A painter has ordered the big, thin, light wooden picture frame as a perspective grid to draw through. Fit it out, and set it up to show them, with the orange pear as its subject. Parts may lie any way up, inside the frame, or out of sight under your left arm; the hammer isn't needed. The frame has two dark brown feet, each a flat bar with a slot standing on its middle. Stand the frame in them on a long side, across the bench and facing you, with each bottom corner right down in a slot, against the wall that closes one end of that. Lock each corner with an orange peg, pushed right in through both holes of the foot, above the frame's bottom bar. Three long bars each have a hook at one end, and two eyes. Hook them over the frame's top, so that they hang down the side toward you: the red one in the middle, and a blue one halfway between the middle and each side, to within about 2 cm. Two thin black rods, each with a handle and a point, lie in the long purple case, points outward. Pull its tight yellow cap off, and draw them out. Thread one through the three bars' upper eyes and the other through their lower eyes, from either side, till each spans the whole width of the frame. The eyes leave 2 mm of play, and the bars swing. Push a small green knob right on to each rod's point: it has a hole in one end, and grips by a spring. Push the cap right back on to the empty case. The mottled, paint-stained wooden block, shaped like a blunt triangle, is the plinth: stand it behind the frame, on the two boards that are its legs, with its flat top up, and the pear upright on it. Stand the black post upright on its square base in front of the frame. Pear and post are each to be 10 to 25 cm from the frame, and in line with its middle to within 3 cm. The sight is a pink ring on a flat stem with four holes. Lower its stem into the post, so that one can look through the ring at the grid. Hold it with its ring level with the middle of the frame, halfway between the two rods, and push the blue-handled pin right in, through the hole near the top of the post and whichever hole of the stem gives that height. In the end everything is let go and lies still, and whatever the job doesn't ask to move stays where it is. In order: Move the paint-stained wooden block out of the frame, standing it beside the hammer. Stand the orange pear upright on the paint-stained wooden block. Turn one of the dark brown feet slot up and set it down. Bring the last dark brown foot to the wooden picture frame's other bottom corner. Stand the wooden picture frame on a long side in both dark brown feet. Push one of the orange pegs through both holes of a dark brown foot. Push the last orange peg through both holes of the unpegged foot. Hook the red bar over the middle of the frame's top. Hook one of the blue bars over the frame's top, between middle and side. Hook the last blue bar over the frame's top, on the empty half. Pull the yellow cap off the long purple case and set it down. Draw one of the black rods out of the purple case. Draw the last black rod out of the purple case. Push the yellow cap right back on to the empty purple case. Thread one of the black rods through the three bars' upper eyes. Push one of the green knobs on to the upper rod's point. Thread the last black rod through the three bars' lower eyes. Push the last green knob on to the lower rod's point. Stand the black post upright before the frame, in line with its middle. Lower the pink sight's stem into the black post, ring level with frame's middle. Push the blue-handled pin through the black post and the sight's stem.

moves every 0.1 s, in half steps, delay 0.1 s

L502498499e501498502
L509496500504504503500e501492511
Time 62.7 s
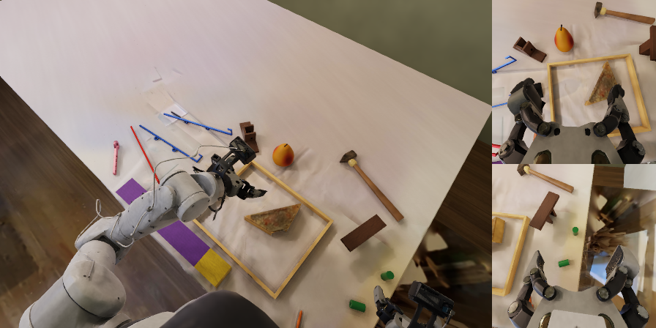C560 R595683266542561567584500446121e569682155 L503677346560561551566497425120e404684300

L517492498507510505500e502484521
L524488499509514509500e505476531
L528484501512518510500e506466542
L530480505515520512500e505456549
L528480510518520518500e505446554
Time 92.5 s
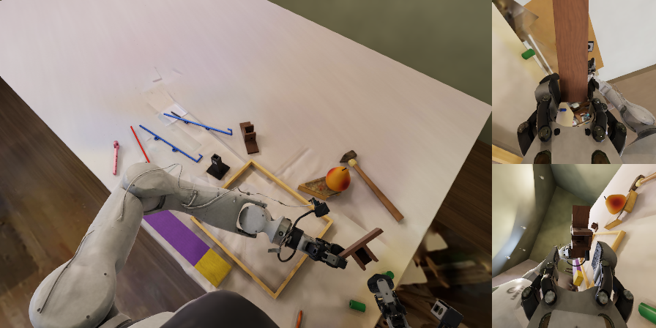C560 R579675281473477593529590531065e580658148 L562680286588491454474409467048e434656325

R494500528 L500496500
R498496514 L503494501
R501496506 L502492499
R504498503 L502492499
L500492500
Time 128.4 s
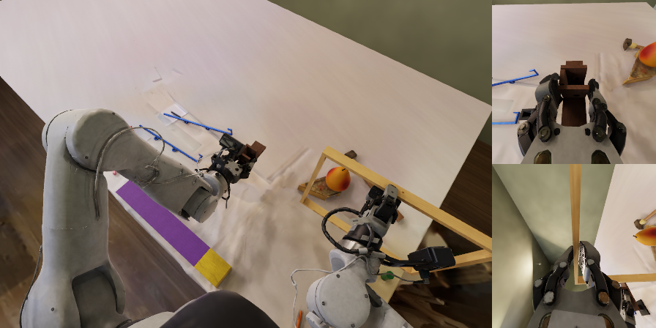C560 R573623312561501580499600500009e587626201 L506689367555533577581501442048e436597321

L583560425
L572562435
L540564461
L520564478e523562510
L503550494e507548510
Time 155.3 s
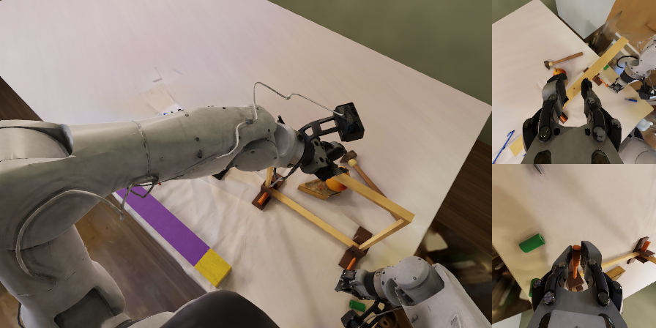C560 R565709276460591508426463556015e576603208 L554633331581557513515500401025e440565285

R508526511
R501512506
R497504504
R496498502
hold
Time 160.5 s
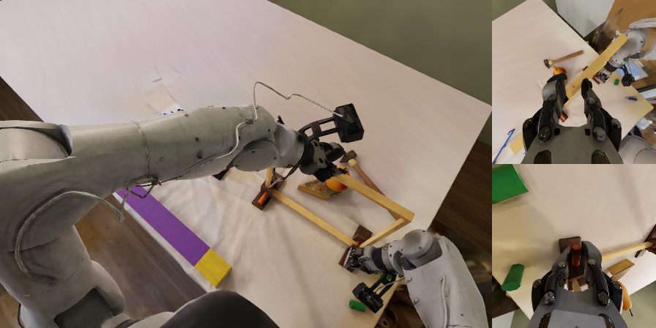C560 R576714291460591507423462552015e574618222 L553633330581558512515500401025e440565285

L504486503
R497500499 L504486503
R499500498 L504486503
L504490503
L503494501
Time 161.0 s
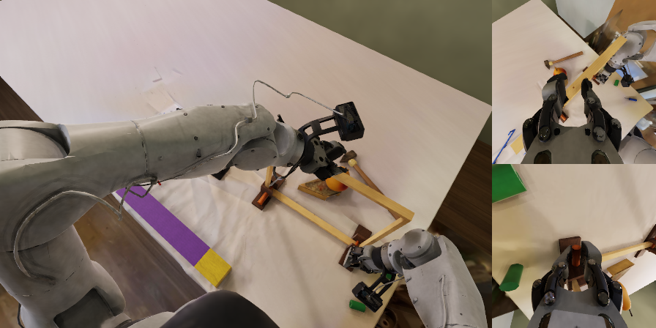C560 R576714292460591507423462552015e574618222 L553632331581557513515500401025e439565285

hold
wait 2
R500500500500500500514
R500500500500500500512
R500500500500500500510
hold
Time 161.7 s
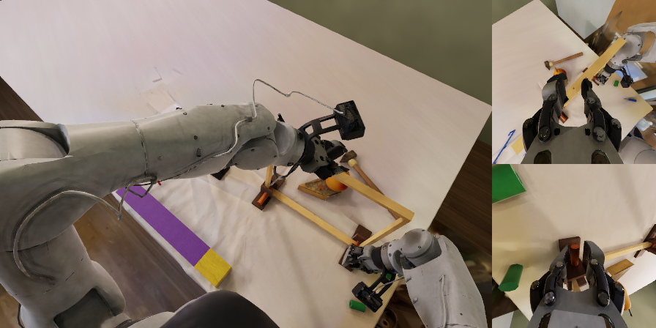C560 R575714292460591507424462552025e574618222 L553631331581557513515500401025e439565285

hold
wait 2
R506482499 L500482500
R511464499 L500464500
R523428497501506502500 L480446508508500498500
R530404493501510502500 L456442516515498499500
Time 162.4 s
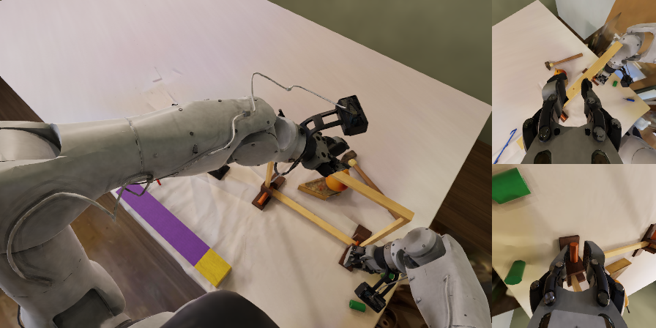C560 R576709291459591506424462553026e574616220 L553627331582557513515501401025e437564283

R534398478500538513500 L416486530528496497500
R527406461497566524500 L389530538538494496500
R524430451497578529500 L374564539538494500500e421498487
R517446455497580529500 L378568534537496501500e424506501
R511458456496578531500 L382570533530500502500
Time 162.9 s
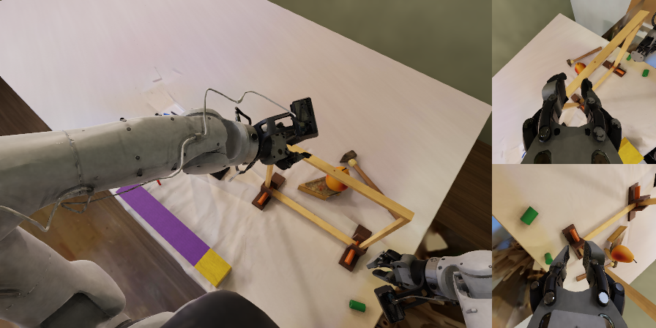C560 R583688283452582530473454584026e580605198 L527630340583546533518534408025e421562278

R510462459498578530500 L380570533531504507500
R508466460498578530500e515506366 L378570539530506509500
R506468459496578531500e506512368 L378570539529508512500e458514515
R501468463498578530500 L379570541525510518500e463516519
R503470462496576531500 L379568541522512520500
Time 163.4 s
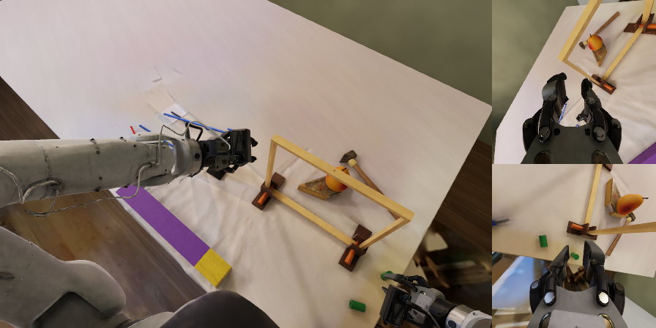C560 R586680274464571560549460577026e582604168 L498647348582544537504560420025e411564280

R504470460496576531500 L380566542518516522500
R506470461497578529500 L376570544516518526500
R503470458495578530500e470526403 L376570544511520530500
R502468456496576531500e472538411 L376570542506522533500e494520541
R501464459500572530500 L376568544501524536500e495526547
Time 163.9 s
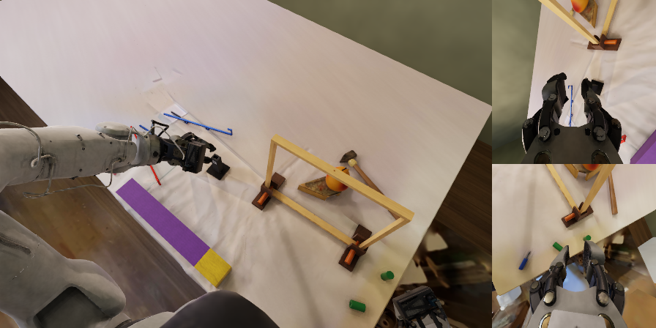C560 R589675265492569572594481529026e577606147 L472661356578556528476568430025e409567287

R501464459498568526500 L378566543497524538500
R500470466499550519500 L378568543492526540500
R500476473500536513500e483510473 L377570542486526541500
R500488487499518507500e493510486 L377568542480524544500
R495494498 L379568541475524547500
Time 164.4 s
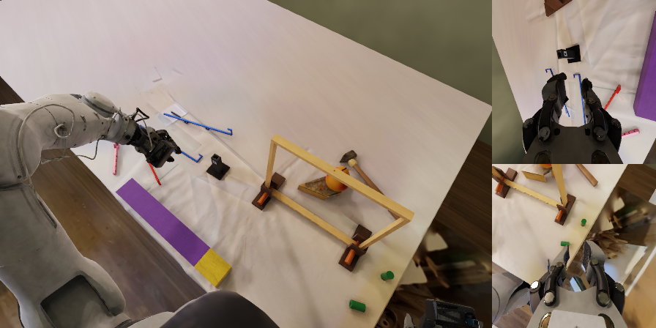C560 R590669256514571569598500481026e571609136 L442678365558581504439547437025e412576302

L385568540472524546500e522584585
L390572535471522544500e518600583
L413572527477518534500
L430572521482514530500
L460568505487508518500
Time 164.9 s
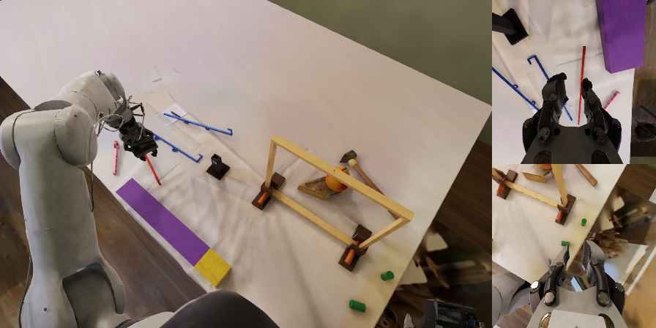C560 R590668256514571569598500480026e571610135 L415696373522594474416504446025e417597321

L487564496495504507500
L500548491
L503534492
L502518495
L498508496e490502498
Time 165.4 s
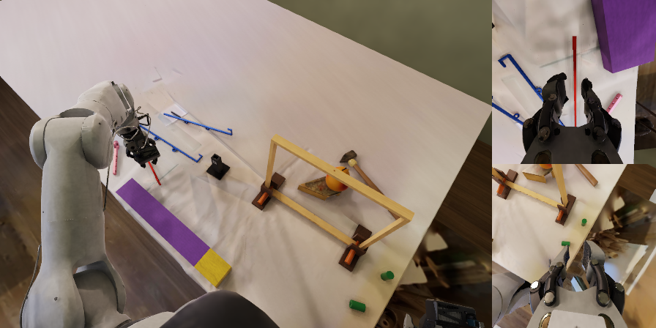C560 R590668256514571569598500481026e571610135 L413706373519594472415501447025e419605325

Le490498498
hold
hold
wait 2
L501514497
L503526494
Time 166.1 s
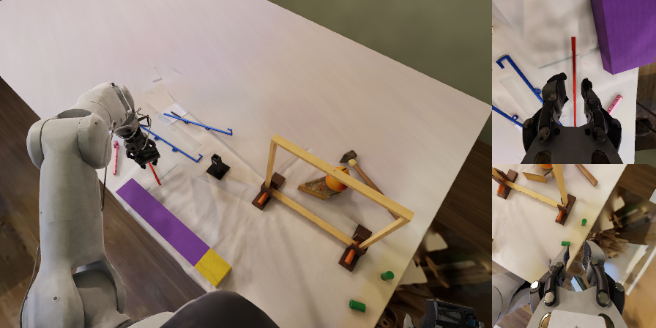C560 R590668256514571569598500481026e571610135 L413707372518594472415501447025e418606325

L505536488
L505540488
L505536488
L503530489
L503522492
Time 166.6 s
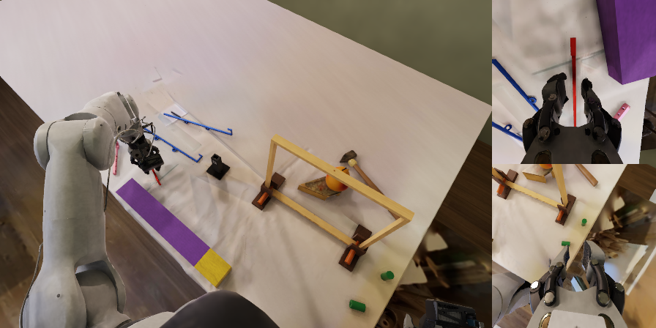C560 R590668256514571569598500481026e571610135 L414715371518594472415501447025e418609326

L502518495
L503510496
L501504497
hold
hold
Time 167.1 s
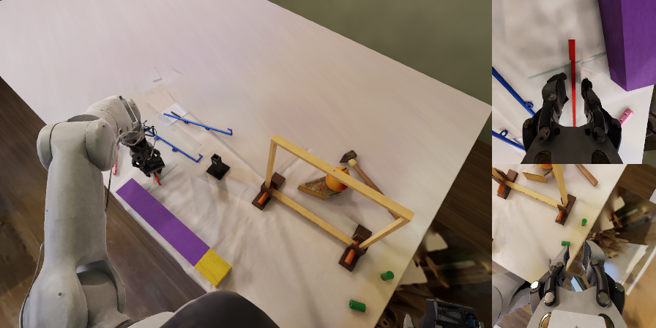C560 R590668256514571569598500481026e571610135 L414718370518594471415500447025e418610326

L502500499500500500475
L502500499500500500475
L500500500500500500486
L500500500500500500494
L500500500500500500494
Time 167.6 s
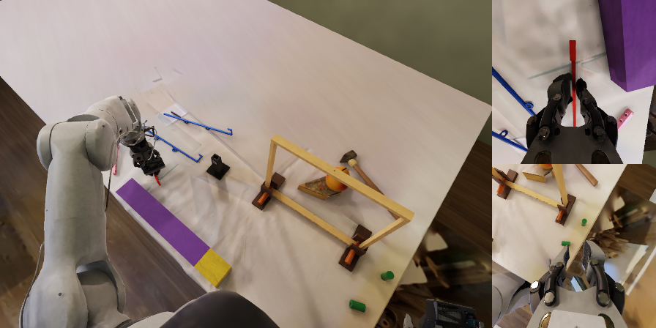C560 R590668256514571569598500481026e571609136 L415718370518594471415500447007e418609326

L500500500500500500494
R509482509503498494500 L500482500
R516464518506496486500 L500466500
R533434533509494470500 L521450505501486497494
R541414544513490460500 L542442507503472494494
R548394554516488453500 L563440512508462489494
R551386559517486450500 L574442513507456487494
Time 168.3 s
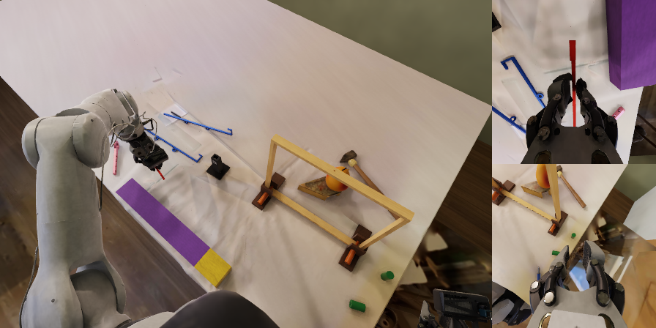C560 R597651265526558577596475487026e571605139 L422706371527594478426505433006e417600322

R541384569520480442500e507476530 L578444507506454486494
R526388576522474439500e511482535 L575446501509452486494e475438457
R492414583525464440500 L569446489509452491494e476428445
R468434586525460440500 L569442477509452491494
R439468582523454445500 L563440465509452495494
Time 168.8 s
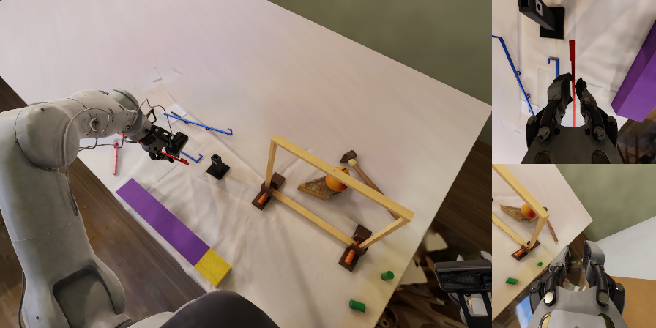C560 R601626283527527592574433498026e573599147 L439695372541591499460517410006e414586312

R420486576522450448500e529504555 L556442455511452499494
R401504561521448453500e531512551 L550444449510452502494
R391506550522446457500 L546446442509452504494
R379512532520444460500 L547446435505456504494
R373516521518442461500 L552448430497458504494e545454400
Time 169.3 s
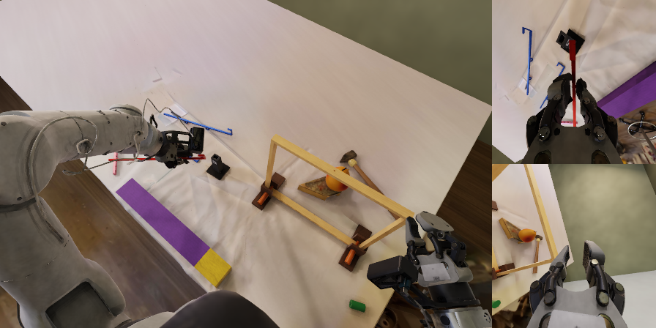C560 R576622298486501599535406506026e578599160 L453680361536590525505525403006e423567291

R369530505519442463500 L558452434486462498494e531470421
R373544494517442464500e519516558 L565456434476470492494
R382570482513446468500e522526559 L564466442464478487494
R395580476515450472500 L563472447455484483494
R406600468512452476500 L557480459450490479494
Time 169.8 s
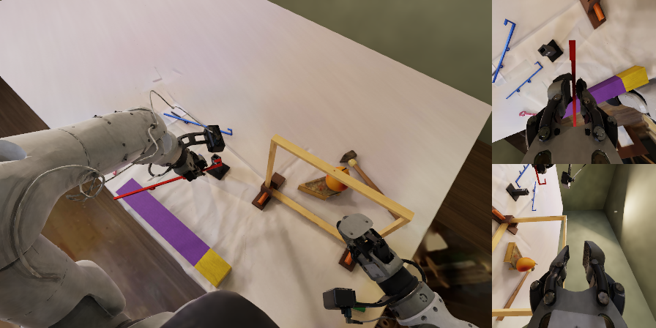C560 R541634296435498576498400496026e583602176 L470669343536593510537495407006e430562279

R418610464510456477500 L555488462447494476494e454524571
R428618461509460479500 L551494464444498475494e430536591
R432620456508462480500e516554557 L557492463444500471494
R433618458506464481500e517564550 L557496461448500469494
R434606464508466485500 L554502456448500471494e435568588
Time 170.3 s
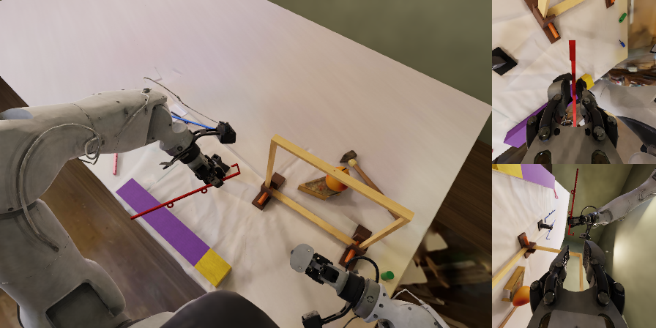C560 R521662285412508547482403483026e585610191 L484666332557575468532444424006e422571296

R434592473507472487500 L555504449450502470494e421580586
R436580481505478488500e503554544 L562500443454502463494
R439550496501486493500e505554527 L561506435459502465494
R443522512 L560514428462504466494e461592563
R455508512 L559518422466504466494e461602559
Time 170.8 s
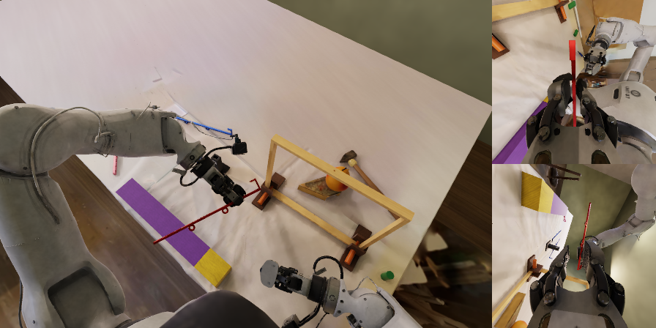C560 R507678282407514533477406476026e586621200 L498668319572543446512415449006e412586312

R465506507 L556514421470502464494
R484502504e505524497 L549514425475502470494
R493502499e510526488 L542518433478502475494e494590537
L533512447482502478494e485592528
L528508458485500481494
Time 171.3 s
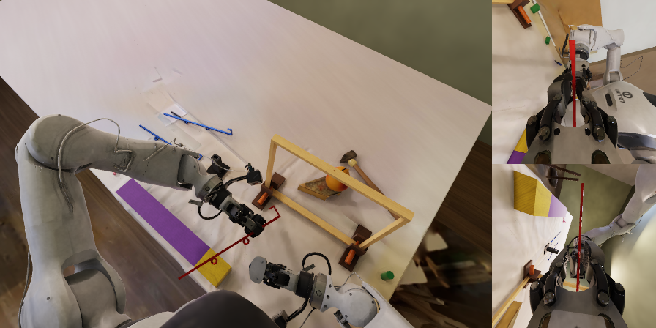C560 R502679284407514533477406476026e586625203 L510671302578510438487406468006e409608323

L522506468490502485494
L516506474490502489494e497550508
Re505514493 L508502489495500494494
Re505514493
hold
